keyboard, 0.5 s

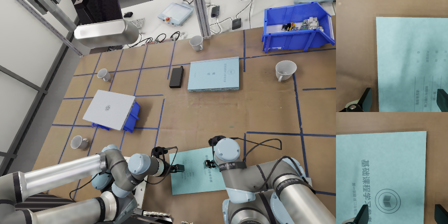R -58 895 137, -16 99 -1, 98 16 8, 88. L -284 897 120, 16 99 2, 98 -17 8, 87. Camera 927, -30 84 44, 94 34 0

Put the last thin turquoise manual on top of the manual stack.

R> f8 L> f8
